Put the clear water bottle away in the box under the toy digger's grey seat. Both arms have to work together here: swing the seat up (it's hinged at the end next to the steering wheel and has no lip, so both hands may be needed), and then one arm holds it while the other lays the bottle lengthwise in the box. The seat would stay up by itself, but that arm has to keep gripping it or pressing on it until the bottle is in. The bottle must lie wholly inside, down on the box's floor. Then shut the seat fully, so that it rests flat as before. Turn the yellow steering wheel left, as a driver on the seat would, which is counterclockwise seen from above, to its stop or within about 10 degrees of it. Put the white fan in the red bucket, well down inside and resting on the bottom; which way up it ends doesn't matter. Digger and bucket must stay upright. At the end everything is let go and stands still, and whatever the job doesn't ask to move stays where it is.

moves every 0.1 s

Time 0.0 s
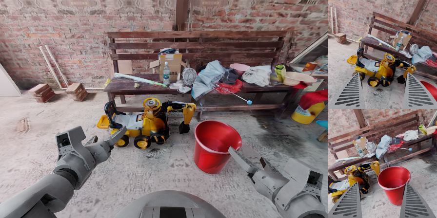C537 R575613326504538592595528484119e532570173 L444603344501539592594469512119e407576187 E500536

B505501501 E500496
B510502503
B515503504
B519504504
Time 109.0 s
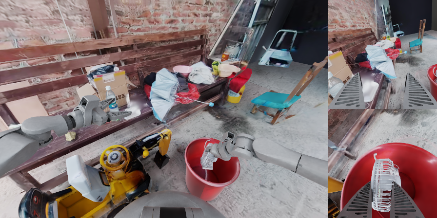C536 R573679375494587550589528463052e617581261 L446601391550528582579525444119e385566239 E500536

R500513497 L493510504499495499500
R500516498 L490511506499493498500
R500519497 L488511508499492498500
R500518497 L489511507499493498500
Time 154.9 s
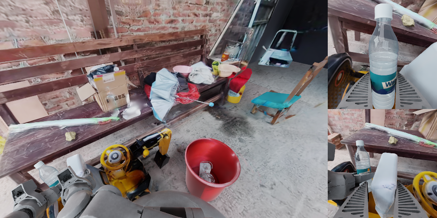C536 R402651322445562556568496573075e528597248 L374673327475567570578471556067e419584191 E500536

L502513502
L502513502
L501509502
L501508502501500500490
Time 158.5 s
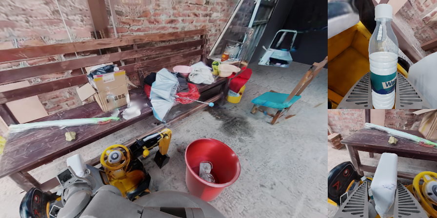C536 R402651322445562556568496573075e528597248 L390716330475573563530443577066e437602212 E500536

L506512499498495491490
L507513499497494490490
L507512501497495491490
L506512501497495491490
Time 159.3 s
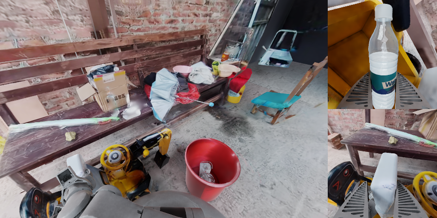C536 R402651322445562556568496573075e528597248 L393725329484583554507447584066e435604219 E500536

L501508500496498494490
L502508500496498493490
L503506500498499495490
L503505500498499496490
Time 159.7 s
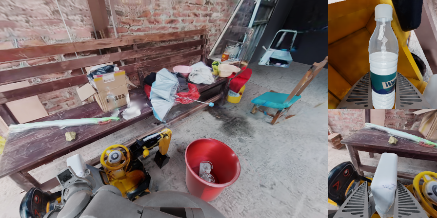C536 R402651322445562556568496573075e528597248 L392727329488586550501450587066e432604223 E500536

L503506499497499495490
L503507499496499495490
L503506499496499496490
L503505500497499496490
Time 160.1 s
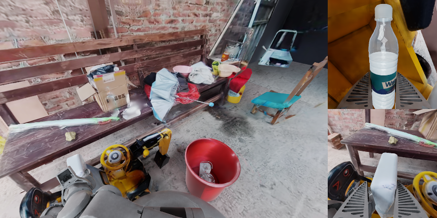C536 R402651322445562556568496573075e528597248 L392730329492589545497454589066e431605227 E500536

L503505500497499495490
L503504500498499496490
L502504500498500497490
L502504500497500496490
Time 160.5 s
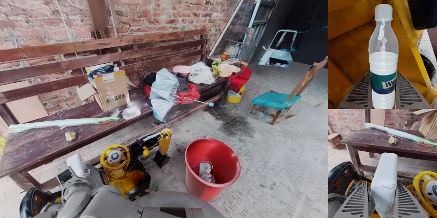C536 R402651322445562556568496573075e528597248 L392732329495591542494458590066e428604231 E500536

L501504500497499496490
L501504500497499496490
L501503501497500496490
L501503502497500496490
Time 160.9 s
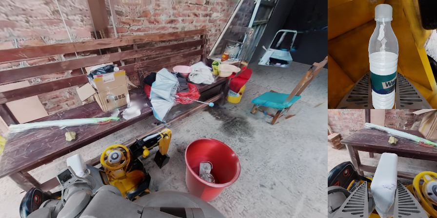C536 R402651322445562556568496573075e528597248 L393734328499593537491463592066e425604235 E500536

L500503502497499496490
L500501502
L500498503
L501498502
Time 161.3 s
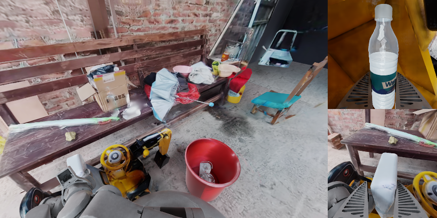C536 R402651322445562556568496573075e528597248 L392735329501594535489465593066e424603238 E500536

L501498502
L501498502
L501498502
L501498502
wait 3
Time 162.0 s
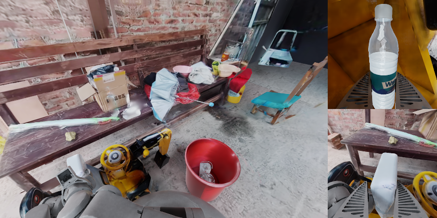C536 R402651322445562556568496573075e528597248 L393734329502594535489465593066e423603238 E500536

L500499501500500500519
L500500500500500500519
L500500500500500500517
hold
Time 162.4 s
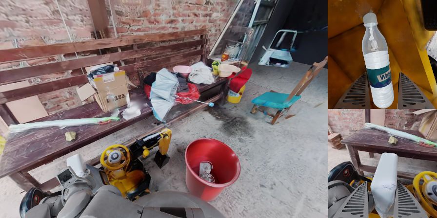C536 R402651322445562556568496573075e528597248 L392734329502593535489465593083e423603238 E500536

hold
hold
hold
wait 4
L500494500501501501500
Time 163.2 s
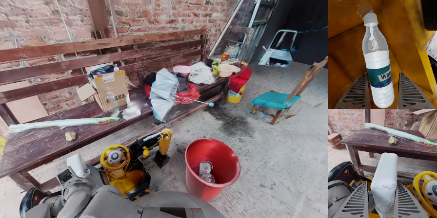C536 R402651322445562556568496573075e528597248 L392734329501593536490465593083e424603238 E500536

L499488500502503502500
L499486499502503503500
L500489498502502502500
L501489499502503502500
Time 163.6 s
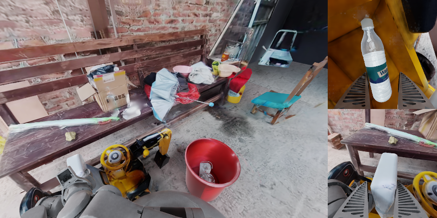C536 R402651322445562556568496573075e528597248 L392728330500592539494461592083e426604233 E500536

L500487498502503503500
L500486499502503503500
L501489498501503502500
L501493498501503501496
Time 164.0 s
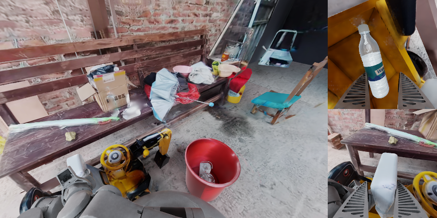C536 R402651322445562556568496573075e528597248 L391723330498591541499459591083e427604229 E500536

L501495499501503501500
R500500500500500500529 L500495500501503501500
R500500500500500500529 L499494501501503501500
R500500500500500500517 L499494501501503501500
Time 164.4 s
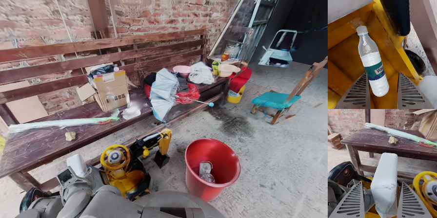C536 R402651322445562556568496573102e529597248 L391722329499591542503458591079e426603227 E500536

Re502500505 L499494501501503502500
R504496497e505502503 L499495501
R507491496 L500497500
R508491492 L500499499500501500500
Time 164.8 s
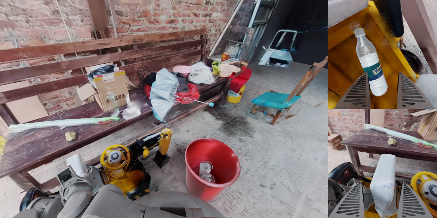C536 R404649321445562556569495573103e530598248 L391720330498590543506457590079e426603226 E500536

R509493490 L500499499
R509493490 L500499499500501500500
R509493490 L500499499
R509492490 L500499499501501501500
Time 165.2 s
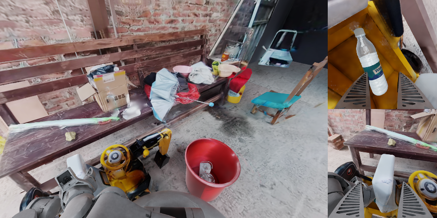C536 R408645318445562556568495573103e533600246 L391719330499590543507457590079e426603226 E500536

R509493492e503503486 L500498500
R509493493e503503485 L499499499
R510494492 L499499499500502501500
R511492495 L499499499
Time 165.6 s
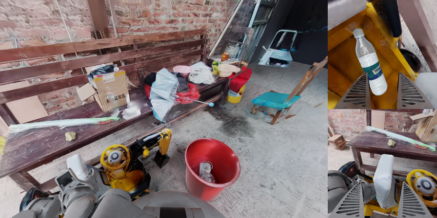C536 R411642315444562556568496573103e534601242 L391719330499590544508456590079e426603225 E500536

R512491496500500501500 L499498499
R511492495
R512493495e505503486 L500499499
R511492494e504502484 L500499499500501501500
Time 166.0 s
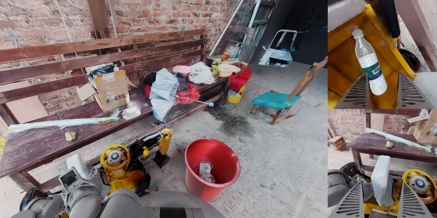C536 R415638314444561556568496573103e537603239 L391718330499590544509456589079e425602225 E500536

R507495493500500500500
R522485503502501502500 L497487500502508503460
R538474510503501504500 L494474500504515506460
R546471513503500505500 L491468498504516508478
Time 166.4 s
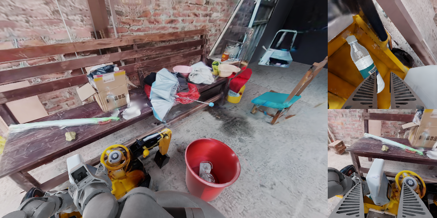C536 R426629316442557558569497572103e545605237 L390711331500588548522453585035e422600221 E500536

R546472511503500505500 L492468496504515507500
R546472511504500505500e538507495 L491460495503510506465
R545472510504499505500 L490452493502505505465
R546472512503500505500 L492449494502502504487
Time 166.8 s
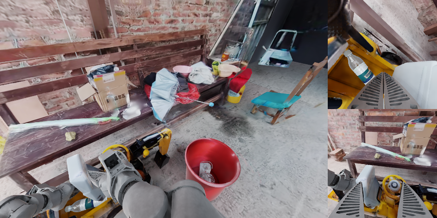C536 R445616322438548561570499572103e560608236 L385693330499585553536451580000e419596213 E500536

R545472511503500505500 L493448493501501503500
R544471510503500504500 L493447493502500503500e499491482
R544471510503500505500 L494447494502499503500e497489481
R525484503502499503500e533496506 L494465494
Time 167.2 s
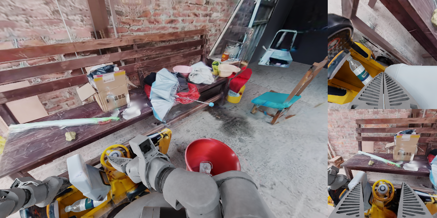C536 R462605327435541564570501571103e574608236 L383672327497584555537450579000e419593206 E500536

R507498497e518497508 L496480497501499502500
L498485498501498501500
R498498498 L499486498501497500500e495491489
R498498498 L498486498e492488487
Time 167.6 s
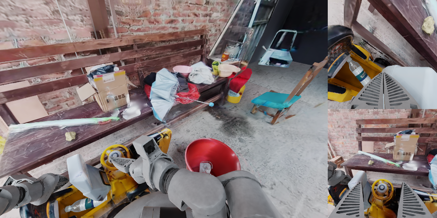C536 R463605327435541564570501571103e578607237 L383665327495583556535449579000e418591203 E500536

R498498498e505499510 L497486496501498501500
R498498498e507498512 L498486498
R499498500 L499488498501498501500e492488489
L498487498e489484487
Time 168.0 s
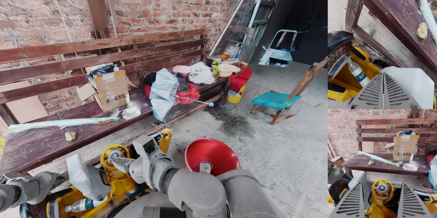C536 R463604327435541564570501571103e580606239 L382660327492582557533448579000e416588199 E500536

R498499498 L498487497500498501500
R498499498 L498486498501497501500
R498499498e504499509 L499485498501497501500e491485488
Re505498509 L500486498501498500500e485479487
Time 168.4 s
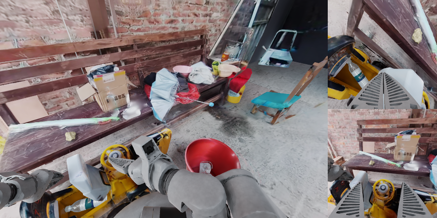C536 R463604326434541563570501572103e581606240 L381654326490581558531447579000e414584195 E500536

R501500502 L499486497501499501500
L499486497501498501500
L499487498e489483491
L499487499501498500500e485478490
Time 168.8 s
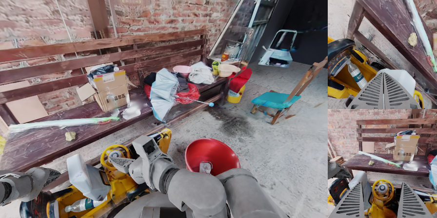C536 R463604326435541564570501572103e582606241 L381648326488580559529446579000e411578192 E500536

L500487498500498501500
L501487498501498501500
L500485499e490481492
L500486498501498500500e485475492
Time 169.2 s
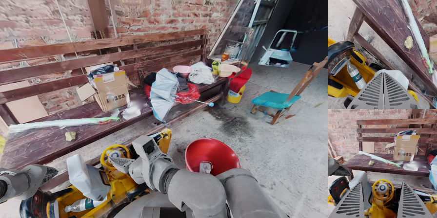C536 R463604326434541563570501572103e582606241 L381642325486579560527445579000e407572189 E500536

L500486498500498501500
L500486499501498501500
L500489499e489480495
Re501499505 L505493501e484476498
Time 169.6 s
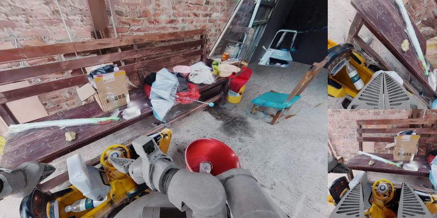C536 R463604326434541563570501572103e582606242 L381637325484578561526444579000e404566188 E500536

Re502499505 L509494503
L513493506500499500500
L512492506e487486504
L510490508e483479505
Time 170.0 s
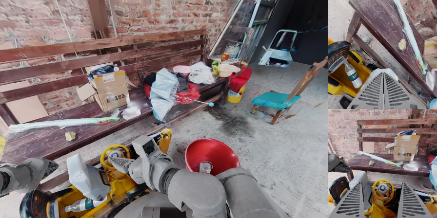C536 R463604326434541563570501572103e583606242 L385634328483578560525444579000e400562189 E500536

L512493505
L510495504
L510497505e487485507
L512497508e483481511
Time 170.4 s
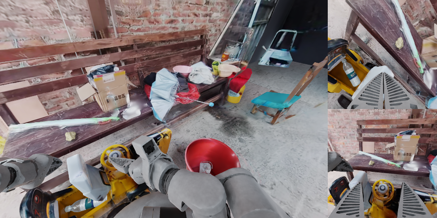C536 R463604326434541563570501572103e583606242 L389632330483578560525444579000e395557192 E500536

L514498507
L514498508
L513497508e486487515
L512495510e483482517
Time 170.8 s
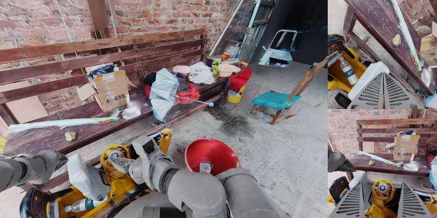C536 R463604326434541563570501572103e583606242 L394631333483578560525444579000e390553197 E500536

L514499507
L512499506
L510497508e487486518
L511497510e485482523
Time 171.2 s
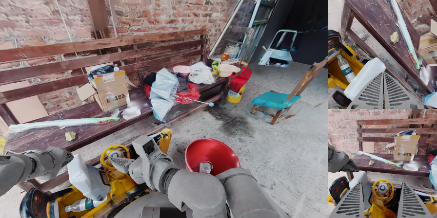C536 R463604326434541563570501572103e583606242 L398630336483578560525444579000e386549204 E500536

L514500508
L514500508
L512498510e489487526
L512497512e488483530
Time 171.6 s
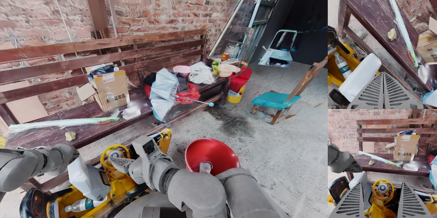C536 R463604326434541563570501572103e583606242 L403630339483578560525444579000e382545213 E500536

L514500509
L512500507
L510502507e494488525
L510505508e494486529
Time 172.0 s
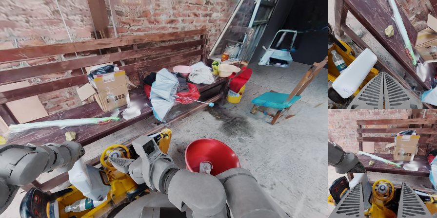C536 R463604326434541563570501572103e583606242 L408631342483578561525444579000e379542222 E500536

L510510506
L509510507
L508506509
L504507507
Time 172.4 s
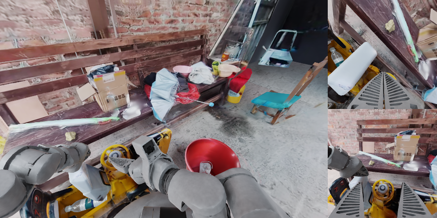C536 R463604326434541563570501572103e583606242 L412636344483578560525445579000e379540231 E500536

L501510505
L500512503
L499512503
L499512503
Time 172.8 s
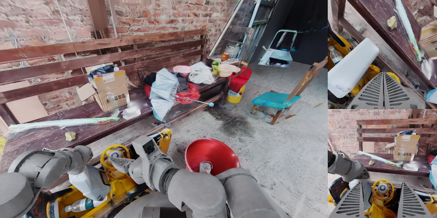C536 R463604326434541563570501572103e583606242 L412642345483578560526445579000e379541235 E500536

L499508502
L495506500
L492509497e501511489
L492512493e501513486
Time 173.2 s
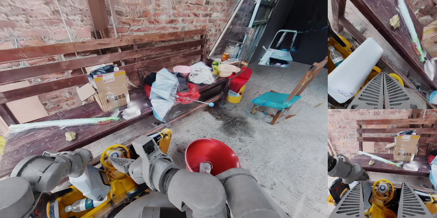C536 R463604326434541563570501572103e583606242 L410645344483578560526444579000e379543234 E500536

L492510494
L494507497
L493507494
L491506492
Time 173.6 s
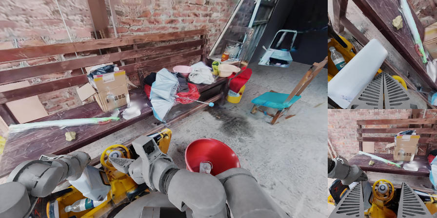C536 R463604326434541563570501572103e583606242 L408648343483578561525444579000e379545230 E500536

L488508490e502506482
L488509489e502506482
L489507490
L490509491
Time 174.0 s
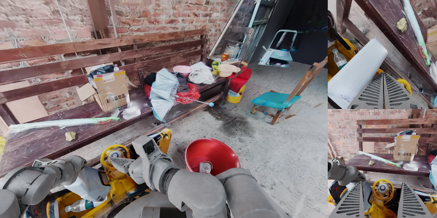C536 R463604326434541563570501572103e583606242 L404650339483578561525444579000e380546224 E500536

L491511491
L491511491
L491511491
L491510491
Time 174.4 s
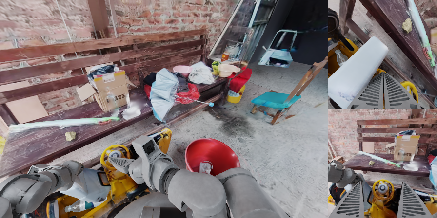C536 R463604326434541563570501572103e583606242 L400654336483578560525444579000e380546221 E500536

L492511492
L493513492
L494514492
L495513493
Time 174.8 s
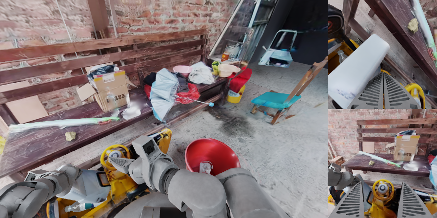C536 R463604326434541563570501572103e583606242 L398659334483578560525444579000e381547219 E500536

L495512493
L495510495
L495511495500499501500
L496512494
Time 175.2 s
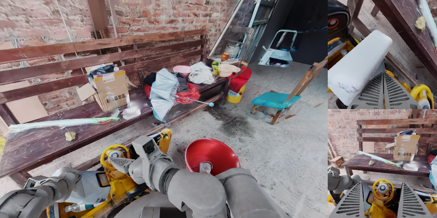C536 R463604326434541563570501572103e583606242 L397665331483578560525445580000e381548219 E500536

L495510497500498500500
L494511496
L494512496499498500500
L496512495
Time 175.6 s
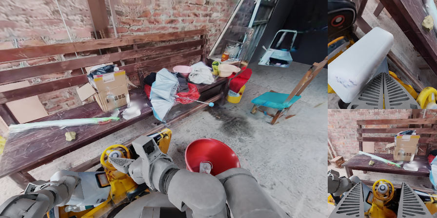C536 R463604326434541563570501572103e583606242 L395670328482579558523446581000e382551219 E500536

L496510496499497499500e503509499
L497511496498496499500e503511500
L498513495497496499500
L496511497498496499500
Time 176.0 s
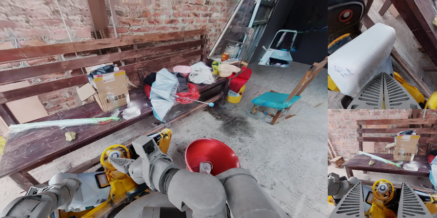C536 R463604326434541563570501572103e583606242 L395675326480581555519448584000e383554220 E500536

L496512496498495499500
L497512496498496499500
L497511498498496500500
L497512496498496500500
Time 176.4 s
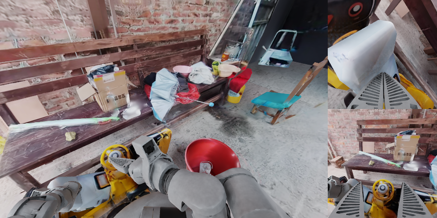C536 R463604326434541563570501572103e583606242 L394681324479584550513451586000e383558221 E500536

L496511499499497499500
L496512498498497499500
L498514497498497499500
L498509499
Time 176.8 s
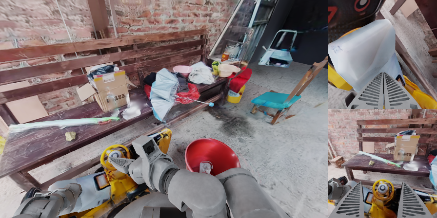C536 R463604326434541563570501572103e583606242 L393686323478585548510453588000e384561223 E500536

L498509499
L499512499499499500500
L499512501
L498509502
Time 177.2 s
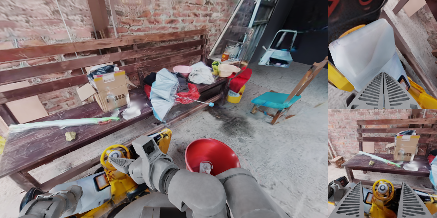C536 R463604326434541563570501572103e583606242 L393690322477586546508455589000e385564224 E500536

L499508502
L499508501
L499506502
L499505502
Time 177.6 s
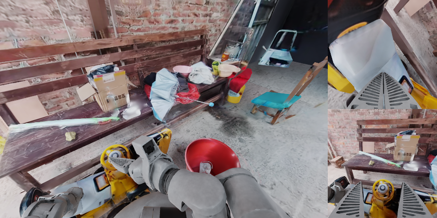C536 R463604326434541563570501572103e583606242 L393694322477586546508455589000e386566224 E500536

L500505502
L500505502
L500505502
L500504502
